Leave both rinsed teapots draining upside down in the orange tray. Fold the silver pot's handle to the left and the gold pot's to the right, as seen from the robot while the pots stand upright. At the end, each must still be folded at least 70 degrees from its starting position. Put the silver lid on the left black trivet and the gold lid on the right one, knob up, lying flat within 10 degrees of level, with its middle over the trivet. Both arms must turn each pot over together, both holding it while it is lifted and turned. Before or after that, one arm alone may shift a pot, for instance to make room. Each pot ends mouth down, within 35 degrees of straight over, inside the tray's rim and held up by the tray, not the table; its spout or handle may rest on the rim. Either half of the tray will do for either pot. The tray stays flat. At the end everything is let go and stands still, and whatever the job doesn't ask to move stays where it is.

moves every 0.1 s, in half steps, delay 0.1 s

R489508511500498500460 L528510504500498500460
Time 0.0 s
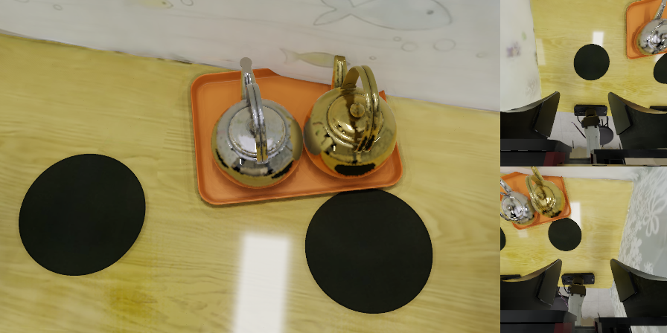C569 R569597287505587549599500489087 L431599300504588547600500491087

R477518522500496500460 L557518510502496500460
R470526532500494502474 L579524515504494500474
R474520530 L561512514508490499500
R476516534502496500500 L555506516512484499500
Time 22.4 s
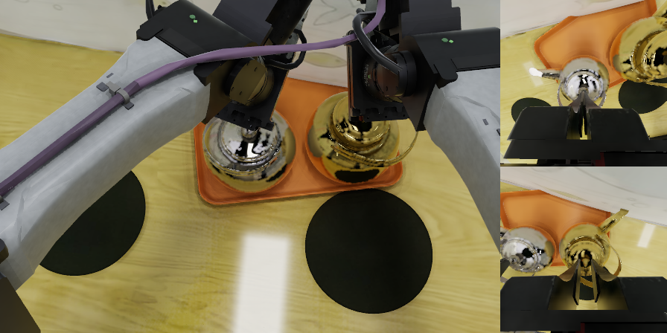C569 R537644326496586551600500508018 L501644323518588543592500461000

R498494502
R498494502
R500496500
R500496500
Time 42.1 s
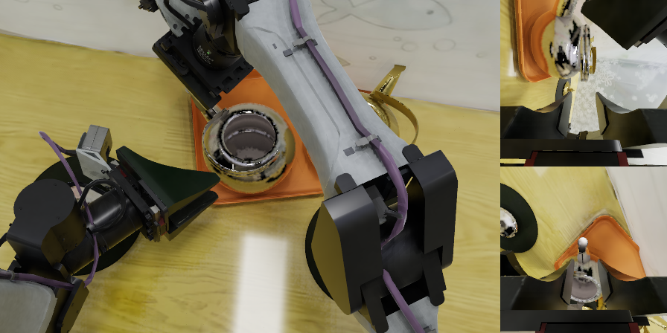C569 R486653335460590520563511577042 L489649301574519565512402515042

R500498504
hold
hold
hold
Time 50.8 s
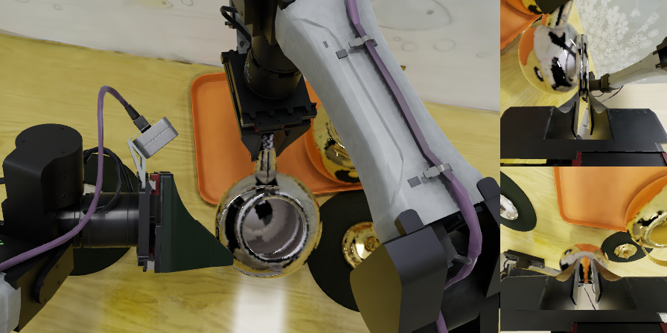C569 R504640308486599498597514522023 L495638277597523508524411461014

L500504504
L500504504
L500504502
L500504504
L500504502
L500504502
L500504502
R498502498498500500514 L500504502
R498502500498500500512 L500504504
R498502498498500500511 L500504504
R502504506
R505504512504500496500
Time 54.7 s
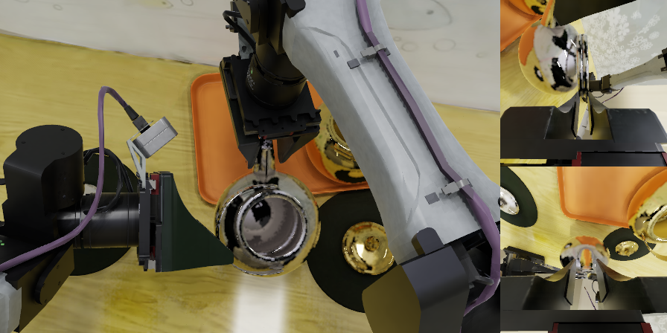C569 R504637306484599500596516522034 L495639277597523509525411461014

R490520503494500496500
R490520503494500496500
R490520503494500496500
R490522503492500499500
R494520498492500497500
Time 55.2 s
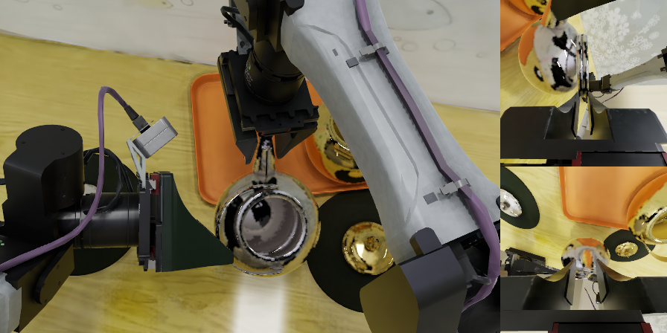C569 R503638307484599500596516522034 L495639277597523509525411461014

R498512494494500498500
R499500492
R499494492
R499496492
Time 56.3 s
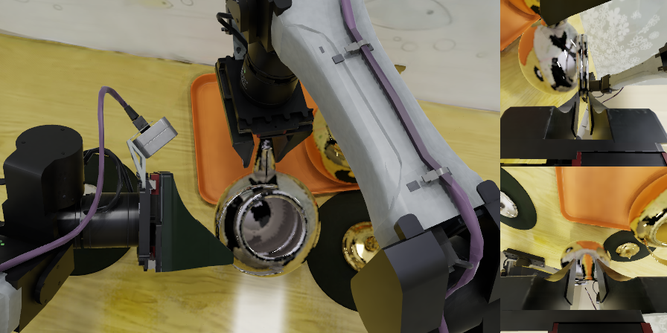C569 R503640307486599497597515522034 L495639277597523509525411461014

hold
hold
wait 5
R498496502
R498496502
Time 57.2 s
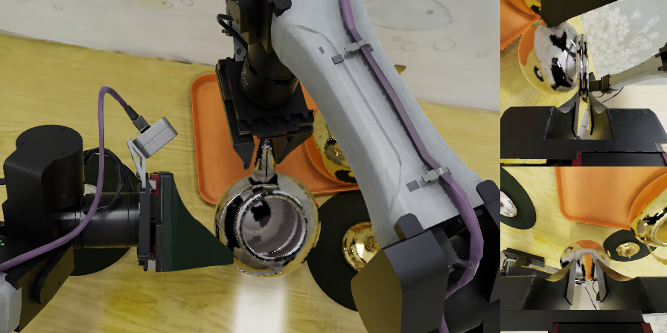C569 R503640306486599496597515522034 L495639277597523509525411461014

R498496502
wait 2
R508492499
R518486497
R518488497
R514494497
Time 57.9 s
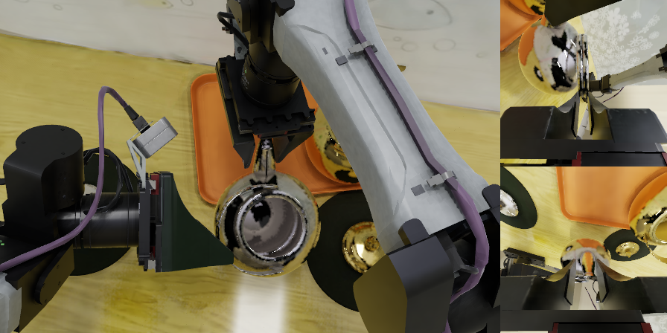C569 R504638306485599498596515522034 L495639277597523509525411461014

R512502497
R512508499
R512508499
R512506499
R510506499
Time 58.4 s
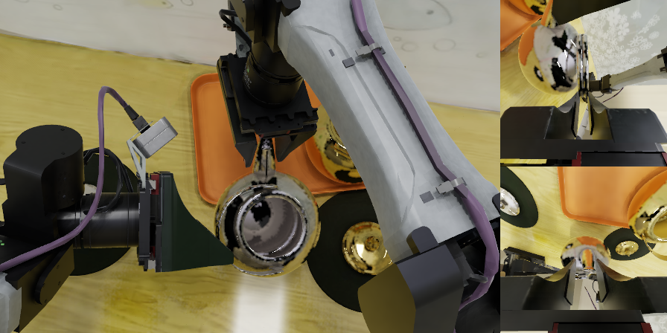C569 R504638306485599499596515522034 L495639277597523509525411461014

R506506498
R502506498
R500506498
R500504498
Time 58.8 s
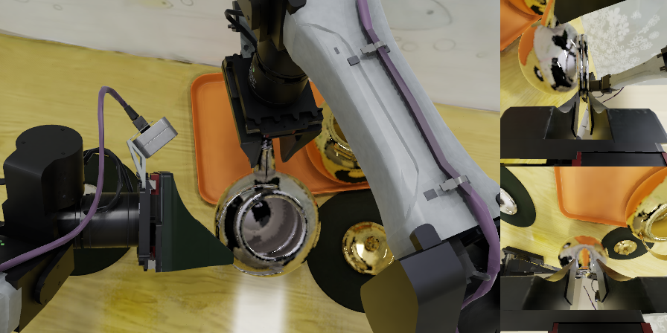C569 R505638306485599498596515522034 L495639277597523509525411461014

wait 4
R496504504
R497506508
R497506508
R497506508
R497506508
R497506508
R497506508
R497506508
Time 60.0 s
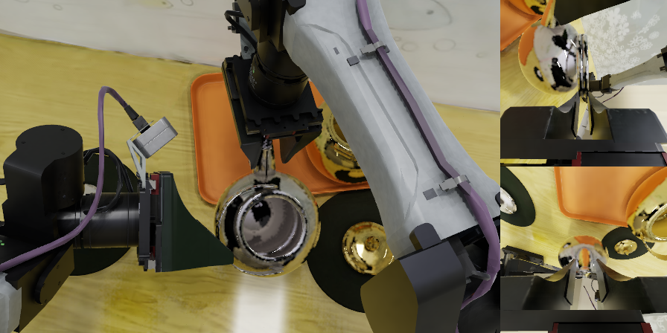C569 R505638306485599497596515522034 L495639277597523509525411461014

R498506506
R498504502
hold
hold
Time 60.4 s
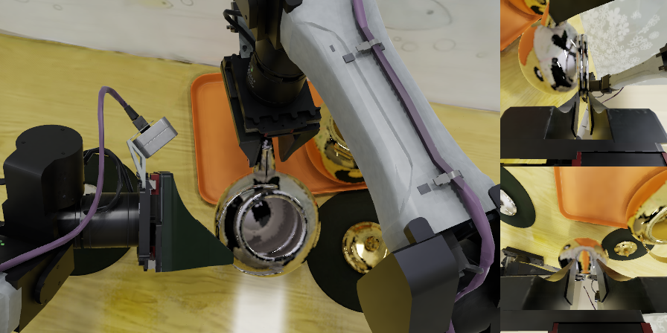C569 R505639306485599497596515522034 L495639277597523509525411461014

hold
R500500500500500500465
R498500500500500500465
R498488506508498503475 L499500508517500507490
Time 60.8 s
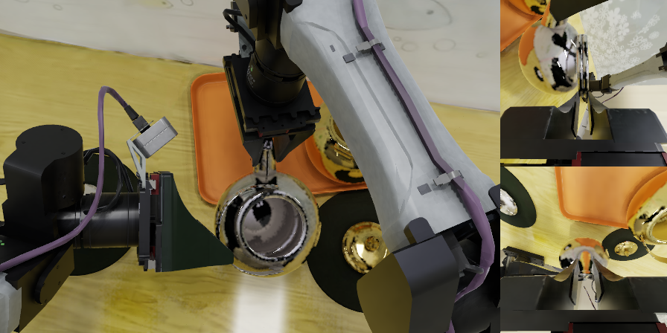C569 R505639306485599497596515522025 L495639277597523509525411461014

R499474512519496509475 L499500514533500512490
R499464516527496512475 L500502522547498517490
R501452518535494516490 L498500528557500518490
R503444516539494517490 L498500532566502520490
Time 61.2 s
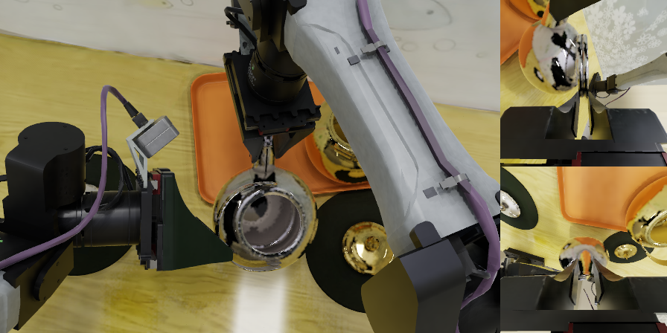C569 R505638308482598503596517523025 L495640279595528512530418451014

R501444518541492519490 L497502538567502519490
R501452516539492519490 L495508540569504519490
R501458516539492517490 L491510545567504519490
R501462516539494517490 L489512549568506521490
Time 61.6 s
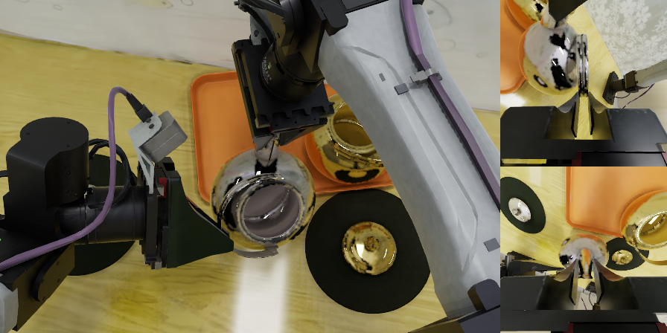C569 R505632309474595518594520528025 L495641283594531516533437430014

R503464516541494517490 L489512551570508521490
R505468514541494517490 L490512557570510521490
R507472514541494517490 L490514559570512521490
R505476514541496515490 L488514563568512521490
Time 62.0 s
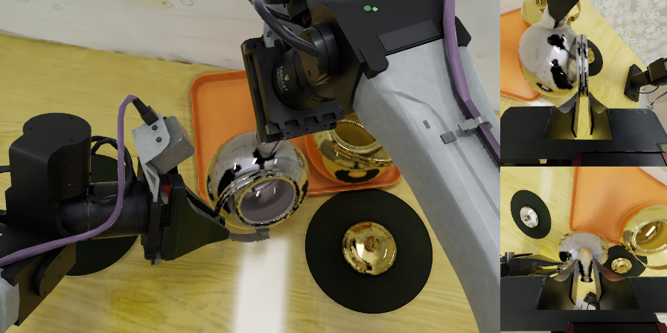C569 R507630310467589532592523531025 L494644287592534519532461414014

R505478514541496515490 L486514563568514523490
R503482514541496515490 L486512563568514523490
R501484512541496517490 L485510567568514523490
R499488512541496517490 L483508569568516525490
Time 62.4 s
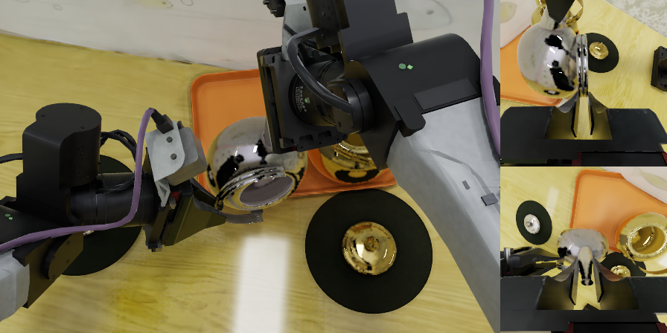C569 R509630310462581544591524533025 L493648293590538519526487404014

R497490514541496517490 L481506571568516525490
R495492514541496517490 L477504574568516525490
R493494515541496517490 L477504574568516525490
R493500515541498517490 L479502574568516527490
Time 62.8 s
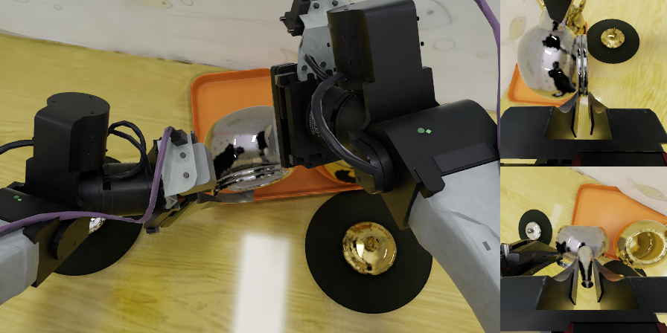C569 R510633310458572555590525536025 L491651300588544521516514402014

R493502515541498517490 L479500574568516527490
R493504515541500517490 L479498574568516527490
R493504515541500517490 L479496574568516527490
R491508515541498517490 L481494571568514527490
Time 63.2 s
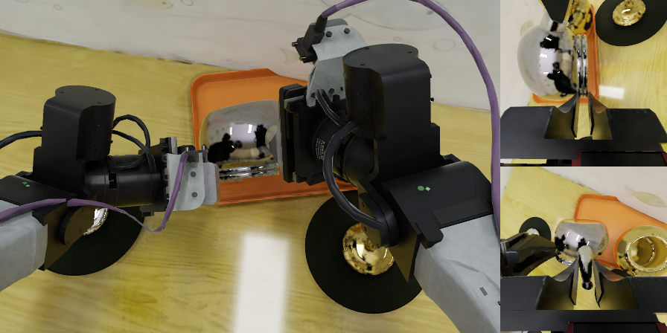C569 R510638310454561565589526538025 L488655307583550525504539408014

R491508517543498517490 L483490571568514527490
R491508521545498517490 L485488573570514527490
R492506523547500515490 L487484575574514525490
R492506525547500515490 L487482577576512525490
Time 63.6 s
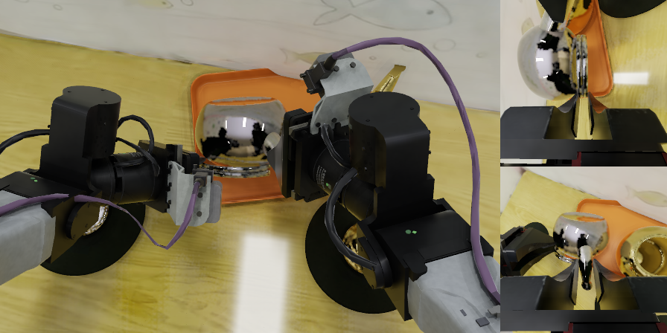C569 R510645311451549572587528541025 L486658312578555530490558419014

R490512527545500517490 L487484573576510525490
R490518525541500515490 L486490565572510523490
R489520519539498515490 L488490557568510521490
R491514517537500513490 L491488551562508520490
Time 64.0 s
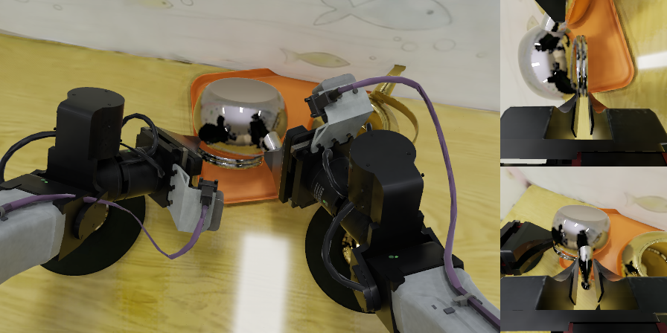C569 R509652314449536578586527544025 L483661320572556540477574437014

R491508517537500513490 L495484546559508516490
R493504515533500512490 L497486542553508512490
R495502510531500512490 L498490536547506509490
R496498506527500510490 L502490528541506507490
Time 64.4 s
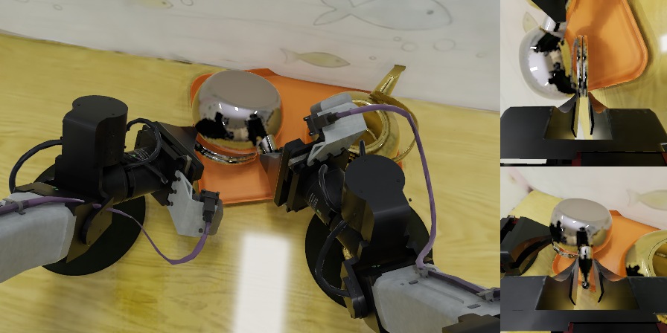C569 R508659317448526581585527546025 L482663325569555547468582452014

R496496500521500509490 L501494518532504504490
R496494496517498507490 L501498512524502500490
R497494492514498505490 L499502508518500499490
R497496492512498505490 L498506506514500499490
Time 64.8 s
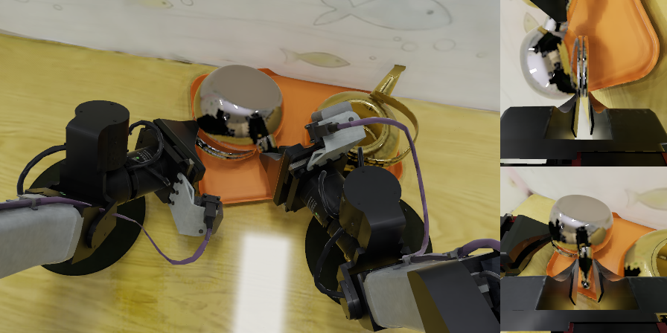C569 R508662318448522582585526547025 L482664327569552551465585460014

R497500488510498505490 L498510502512500499490
R497502488510498505490 L496514500510500499490
R497500486508498503490 L496512496508498499490
R495498484506498504490 L496512494
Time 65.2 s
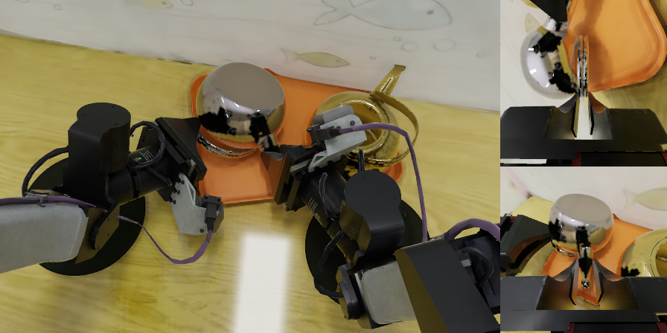C569 R508663319448519583585525547025 L483665328569550553465587465014

R495496482504498504490 L495512490
R495496482 L493510492
R495494482 L493510492
R495496482 L491510493
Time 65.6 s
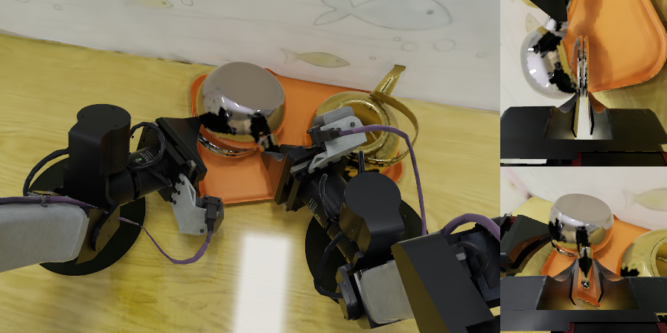C569 R508663319448518583585525547025 L483665328569549553465587466014

R495494484 L492510495
R493494490 L494510498
R493494492 L494508500
R494494496 L494508502
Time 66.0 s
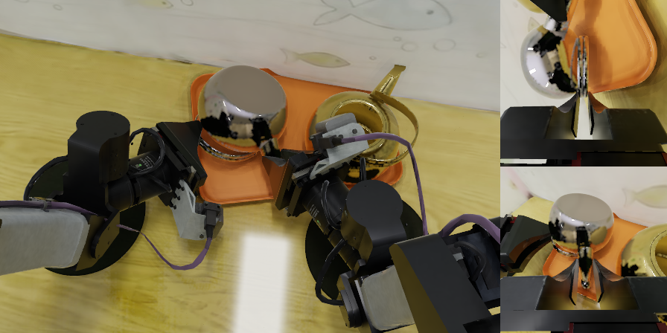C569 R509663318448518584585524547025 L483665327570547553465588467014

R492494497 L492508501496494500490
R492494497 L494506500
R492494497 L494506500
R492494499 L494506500
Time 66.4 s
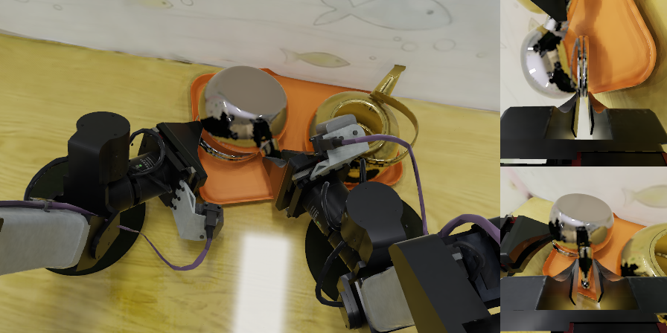C569 R509663317449517584585524547025 L483665327571547553466588467014

R492494499 L494506500
R492494499 L494506500
R494494498 L494506500
R494494498 L494506500
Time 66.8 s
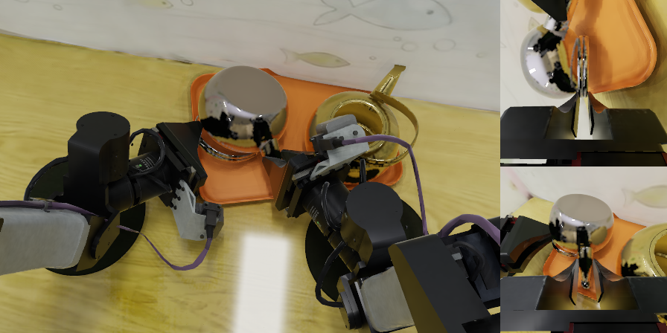C569 R509663317449517584585525547025 L483665327570547553466588467014

R494496498 L496506500
R494496498 L496506500
R494496498 L496506500
R494496498 L496506500
R494496498 L496506500
R494498498 L496506500
R496498498 L496506500
R496498498 L498506498
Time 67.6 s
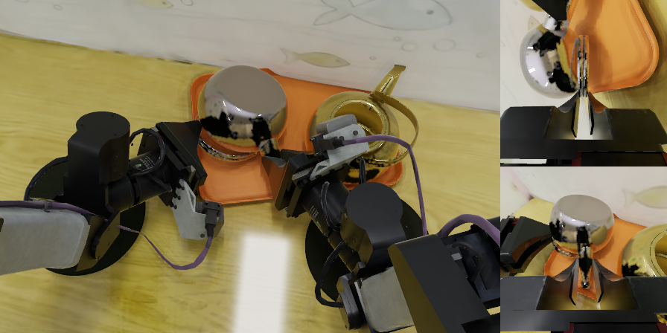C569 R509663317449517584585525547025 L483665327570547554466588466014

R496498498 L498506498
L498506498
L498506498
L498506498
R498500498500498500518 L500506498498500502514
R498498500500498500518 L500504498498500502513
R500498502500500498516 L500504498498502502511
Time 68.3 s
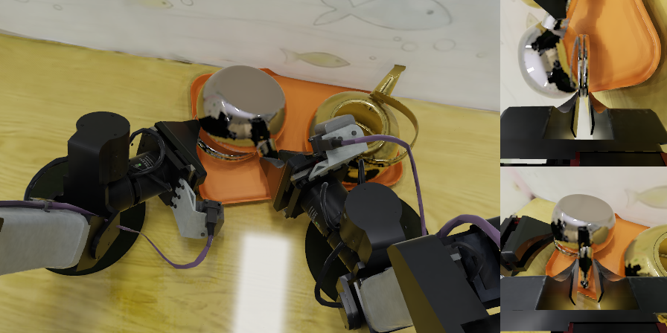C569 R504662315442516580580527553041 L481667328566549557467587463026

R527500518502514496500 L513494491502512500500
R538500523504518496500 L517492491502514498500
R536498524504518496500 L515492491502514498500
R532498522504518496500 L515492491502512498500
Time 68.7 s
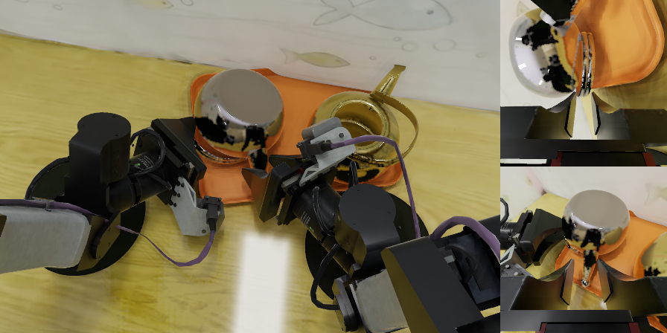C569 R504663314441517579579528554042 L481667328566550556467587462027

R523498518504514496500 L512492493504510500500
R517498513504512496500 L510490497504508500500
R527488488504508496500 L483478491504506500500
R540480463 L457466487
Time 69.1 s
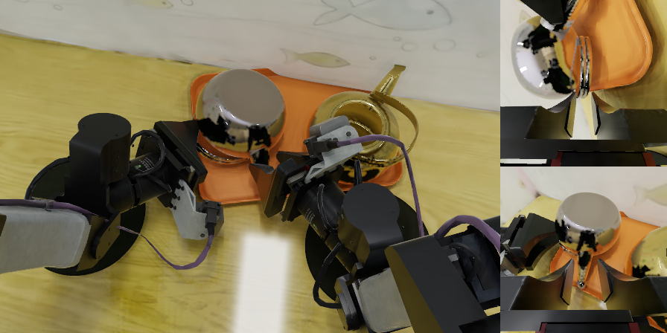C569 R507663316445517582583526550042 L481667327568550553465586463027

R544470445498502500500 L443460484500498498500
R538464443496498504500 L442468478492492499500
R526470448487494509500 L466494472474486496500
R520484444475490514500 L482512471459478493500
